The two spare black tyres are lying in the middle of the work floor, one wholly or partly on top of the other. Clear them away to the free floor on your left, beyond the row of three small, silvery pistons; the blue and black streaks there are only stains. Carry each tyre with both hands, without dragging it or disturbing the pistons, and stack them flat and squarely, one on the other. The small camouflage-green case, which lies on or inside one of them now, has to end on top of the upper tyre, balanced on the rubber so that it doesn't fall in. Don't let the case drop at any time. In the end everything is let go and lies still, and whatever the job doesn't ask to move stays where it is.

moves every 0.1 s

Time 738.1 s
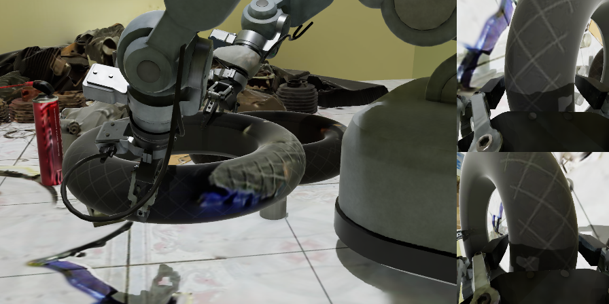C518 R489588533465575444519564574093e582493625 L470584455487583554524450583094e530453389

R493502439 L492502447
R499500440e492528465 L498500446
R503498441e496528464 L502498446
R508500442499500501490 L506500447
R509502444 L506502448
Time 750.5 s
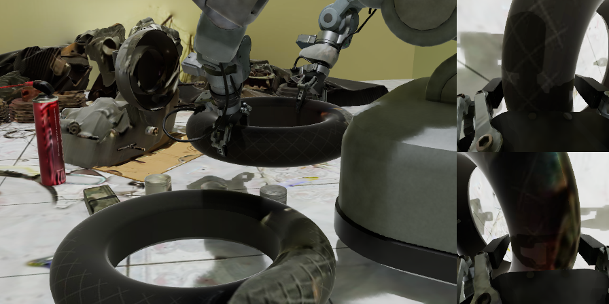C518 R552602629472584453551554567090e624464643 L503598565512587548553453571091e501504445

R495497498 L498497502
R495497498 L498497502
R491491493 L495492497
R488485488 L492486492
R479474475 L484475479
R473466466 L479466469501499500490
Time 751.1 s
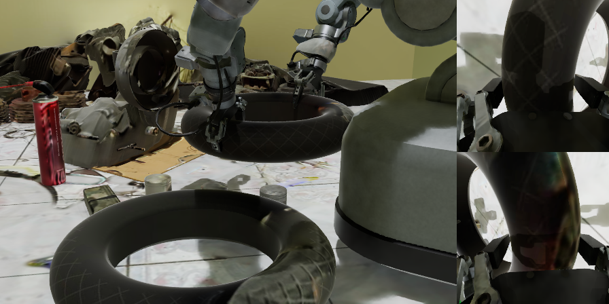C518 R548596621473584453552554567090e625461644 L499592557512587548553453571091e499498438

R466465458499498502490 L473465461501498501490e487463460
R464467457500498502490 L472468459e488459460
R462476453499498502490 L470476455501498501490
R460483452499497502490e477508503 L469482453501497500490
R460489451499497502490e470513502 L471490451501497500490
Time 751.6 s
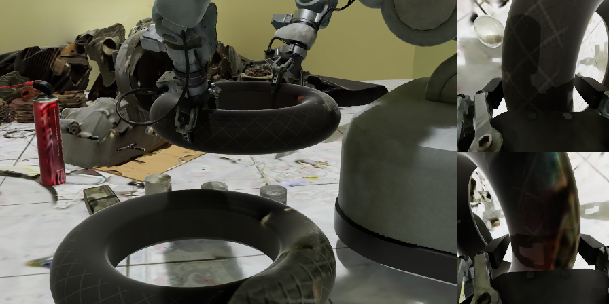C518 R533586601474584452549554568090e621462644 L486582536510587549551453573091e496481420

R461493450500497501490 L471494450501497500490
R466495446499498501490 L474496447
R468494445499498501490 L476495446500498500490
R472493444 L479495446500498499490
R473493443500498501490 L480495445501498499490
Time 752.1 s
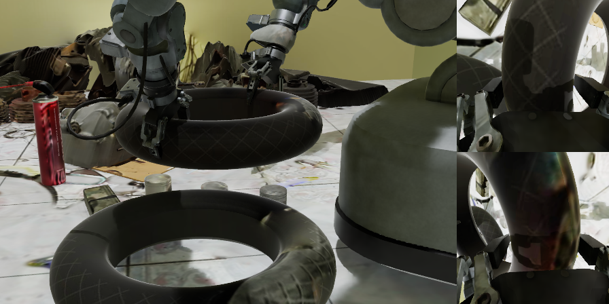C518 R516584573476584452547554570090e604472642 L472580505508586550548453574091e500462406

R475492442 L481494445
R478492440 L483494444
R481493440499499501490 L485494443500499500490
R482493439e474531477 L486494443
R484493439e476533474 L489494442500498500490
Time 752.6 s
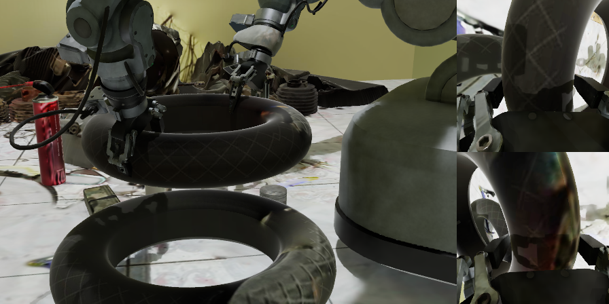C518 R507581547476584452545554571090e591483635 L465577478507586550547453575090e503448399

R485492438499498501490 L490494441
R489492437 L493495441
R490493436 L494495441500498500490
R496494436498498500490e479529463 L500496439
R499494436e483529460 L503496439
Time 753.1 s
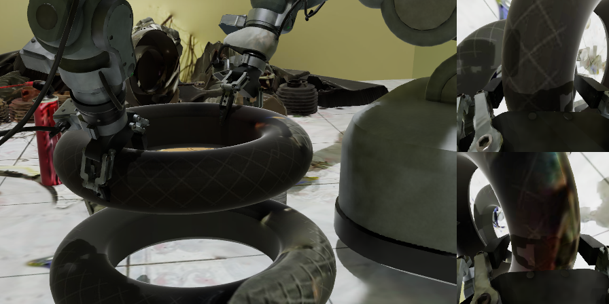C518 R503579515477584451544554572090e576498618 L462575445506586550545453576090e506437397

R502494437498498501490 L506496439500498499490
R504494438 L508497439
R507497440499498501490 L510500439500497499490
R508499440499497500490 L510502438
R508504452e496518463 L509508449
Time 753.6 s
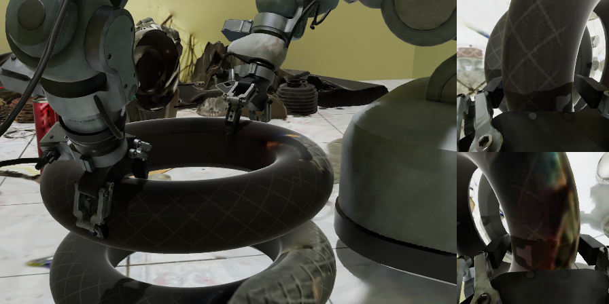C518 R505580490478584451542553574090e568506602 L467575419505586551543452576090e506435397

R508509463e503517469 L507513460500498500490
R506513479 L503517477
R502513488 L498516486
R498510494 L494512493
R499506494 L494508493
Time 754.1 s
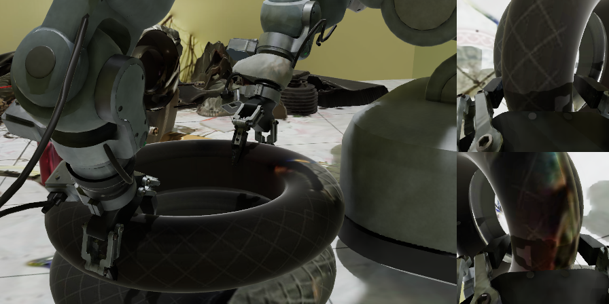C518 R508588482479585451541553574090e570511594 L471584411506585552541450576090e505445398

R498503493 L494504492
R499502493 L494503492
R498501494e504505493 L495502492
R498500494e505505493 L495501493
R498499494 L495500493
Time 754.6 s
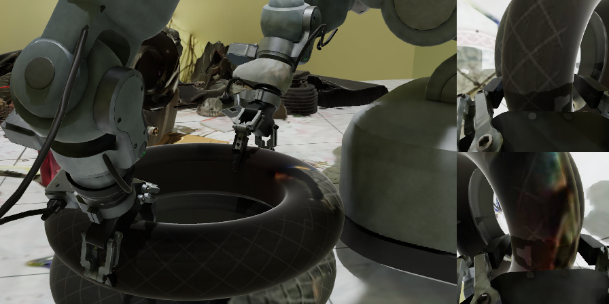C518 R508589482479584451540553574090e571512593 L470586411506585553542450576090e505447398

R498498494 L495499493
R498498494 L495499493
R498499495 L495499493
R498499495 L495499493
R498499494 L495499493
R498498494 L496499493
R498498495 L496499493
R498499495499500500514 L495499493499499501514
R498499494499500500512 L495499493499499501512
R499499495500500500510 L496499494499499501510
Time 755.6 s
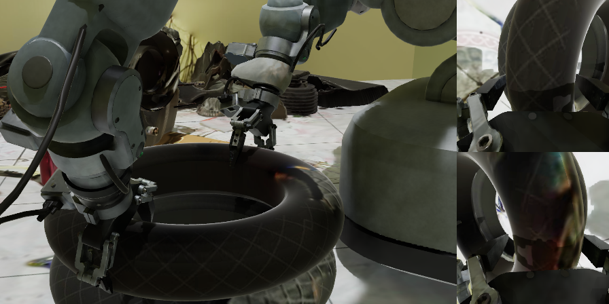C518 R507589481479584450540554574099e571512593 L469586410505585552542451576098e505447398

R501501497 L499500497
R501501498 L500500498
R502501498 L501500498
R502501498 L501500498
R503495502 L500493494
R505489506 L500486490
R509479518 L496468483
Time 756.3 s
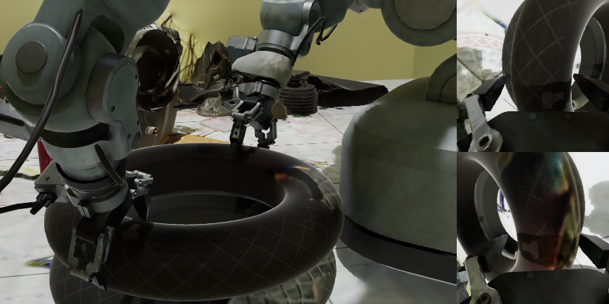C518 R508585483479584450540554574102e572511596 L468581407504585552542451577101e505444398

R513471528 L495456479500501500500
R513471539 L484453492500504502500
R513473542e528490534 L476456508501506504500
R512479547e532489533 L468472534504507506500
R513482546 L467488545503507506500
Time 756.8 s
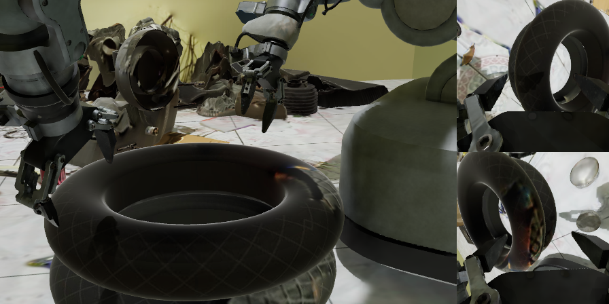C518 R513571505479584450540554574102e583504613 L456563408502586552551455573101e506432397

R512487548 L471499557503507506500
R509488550 L473503559502508507500
R509491552 L478505560502508507500
R508493553e536479525 L480506562502508507500
R508496554e537479521 L483508561501508507500
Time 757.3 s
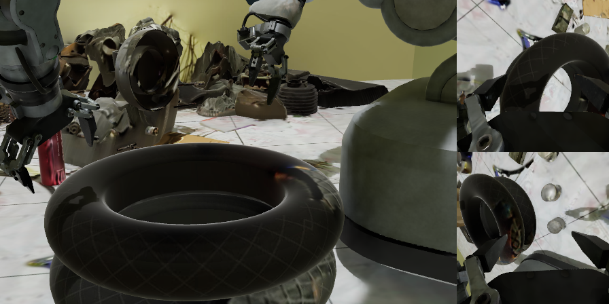C518 R517564531479584450540555574102e598492629 L442565436498585552566462565101e505438397

R508498552 L484508563501508508500
R509501551 L486509562500508508500
R507501551 L487510562500508507500
R505503539 L489511562500509507500
R503505527 L489511561499508508500
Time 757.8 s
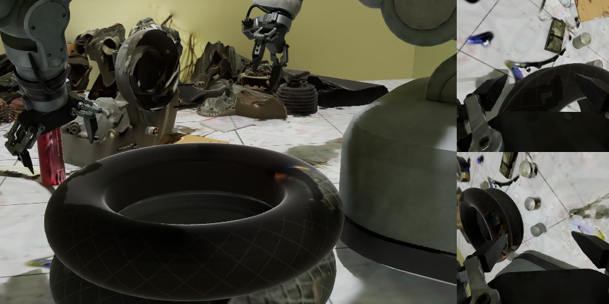C518 R519562553478584450540555574102e610481637 L434571462493586551578473557101e502449400

R504505511 L492513561499508508500e495537512
R503506506e499492505 L495516562499508507500e495541516
R503505502e496492505 L499520560499507507500
R504507503 L500522558498507507500
R504507502 L505526555497507507500
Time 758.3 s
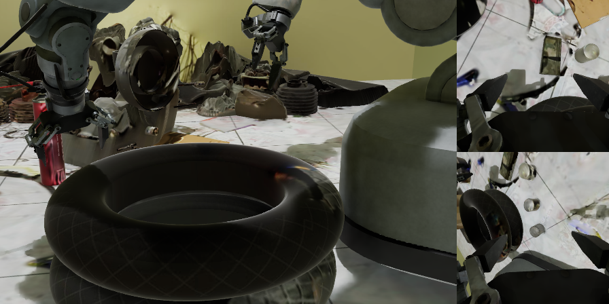C518 R519562555478583449539555574102e610478639 L430580491487587548588488547101e498468409

R504507502 L509529553496507507500
R504506502e497494503 L514532547495506506500
R504506501e496492504 L517533544496506505500
R504507502 L515527529497504503500
R505506502 L511519517497502502500
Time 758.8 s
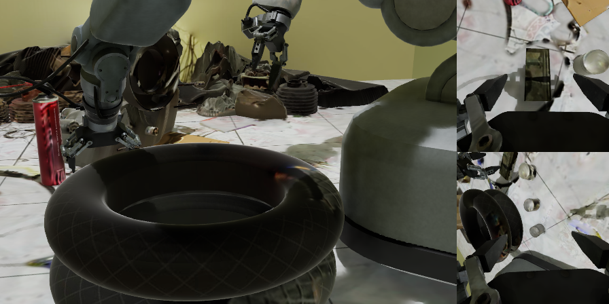C518 R519562555478583449539555574102e609476640 L435596514481589542593502538101e496484423

R504506502 L504509505
R504506502 L504504503
R504506501 L502501500
R504506501
R504506501 L502501500
R503505501 L502501500
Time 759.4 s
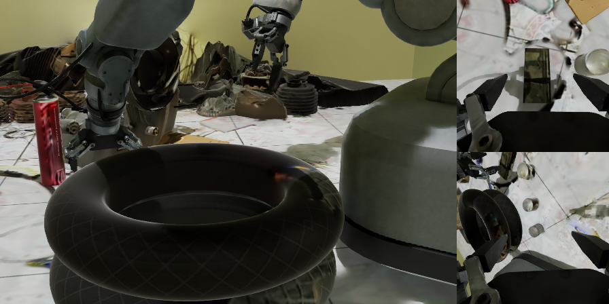C518 R519563555479584450540554574102e609476640 L436597515480589541593503538101e496485424

R502503500 L502501500
R501502500 L502501500
hold
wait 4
L498504501501501500500
L496508501500502500500
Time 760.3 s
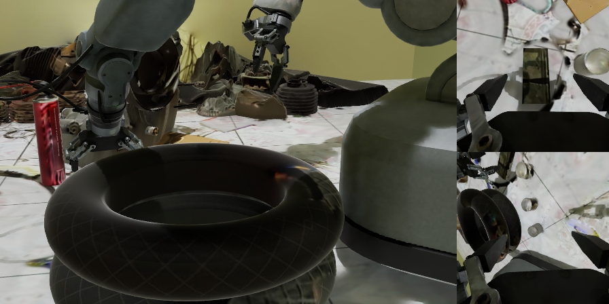C518 R519563556479584450540554574102e609476640 L436598516481589542593503536101e496486425

L494520500500501500489
L495527501500501500489
L498533497499500500489
L497532497500499500494
L498524497
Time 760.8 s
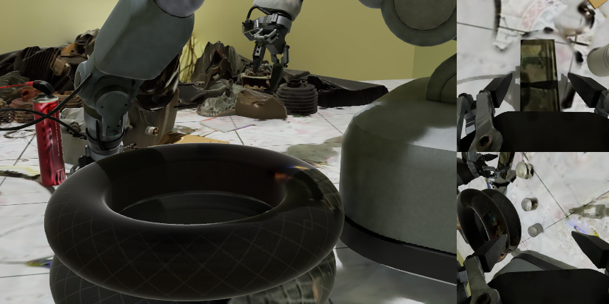C518 R519563556479584450540554574102e609476640 L435612517482589543594502535088e495491432

L498517495
L498507497499500500460
L499502499499500500460
L498500501500500500460
L499500501500500500479
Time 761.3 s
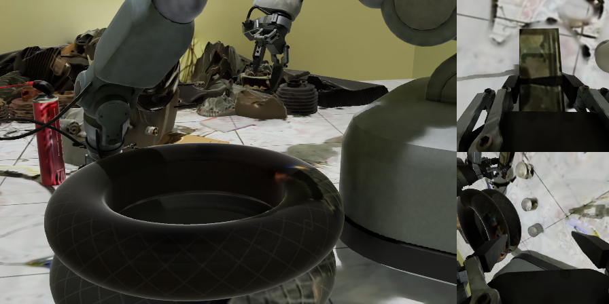C518 R519563556479584450540554574102e609476640 L435615515482589542594502535056e495493433

L499500501500500500480
L499500501500500500481
L499500501500500500481
L499496501
L499493501
L499486501
L497480500
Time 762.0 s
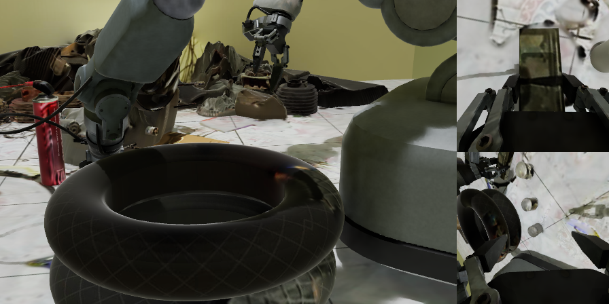C518 R519563556479584450540554574102e609476640 L436613515483589541594502534056e495492432

L497481501
L498486502
L498493502
L497497501
L497498500
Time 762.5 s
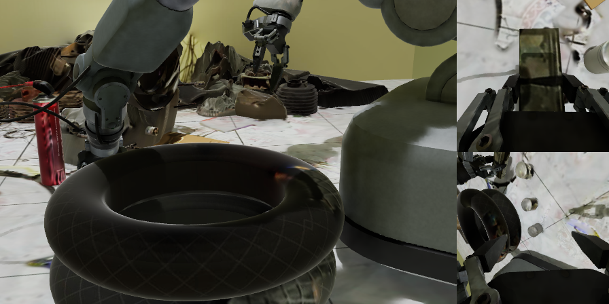C518 R519563556479584450540554574102e609476640 L435608516483589542594502534056e495489430

L497498500
L497498500
L498498500
L498499499
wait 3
L498491500
L497484499500501501490
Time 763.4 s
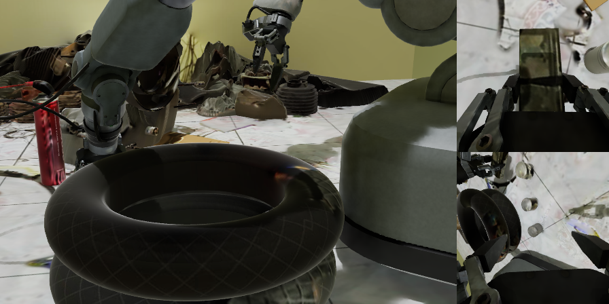C518 R519563556479584450540554574102e609476640 L434605515482589541594503535056e494487428

L488468496500506502490
L481457493499511502490
L477451482498515503490
L484452474498517503490
L495456465498518502490
